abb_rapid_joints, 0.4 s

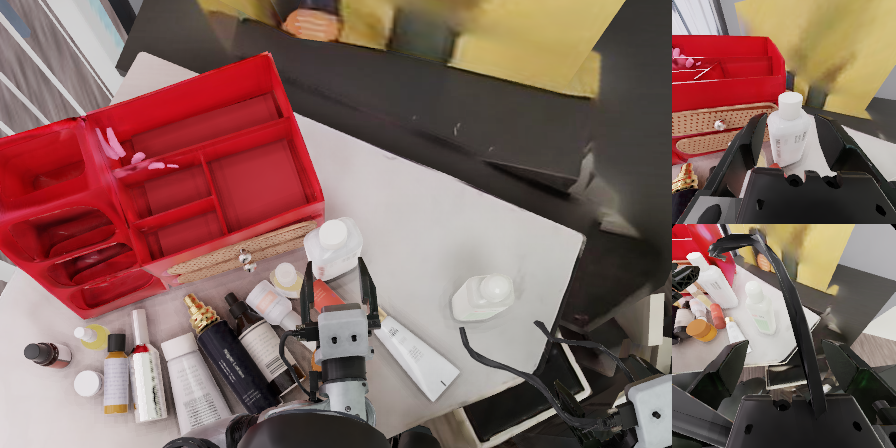R joints 10 -36 -68 -49 14 75 84, 176 -276 189, 75 33 -58, 37 -93 -5, 82. L joints -30 10 -57 -31 -26 32 85, 279 13 158, 98 14 -12, 14 -99 -1, 52. Camera 119 1 952, 26 2 -97, 7 -100 0
T_ROB_R: MoveAbsJ [9.8,-36.1,-67.6,-48.6,14.2,74.6,83.7], vmax, fine, tool0;
T_ROB_R: g_MoveTo 81.8;
T_ROB_L: MoveAbsJ [-30.3,9.9,-57.4,-31.4,-25.8,31.9,84.8], vmax, fine, tool0;
T_ROB_L: g_MoveTo 52.5;

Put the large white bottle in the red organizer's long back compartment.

T_ROB_L: MoveAbsJ [-30.0,7.5,-48.1,-23.9,-22.5,30.3,72.3], vmax, fine, tool0;
T_ROB_L: g_MoveTo 46.0;
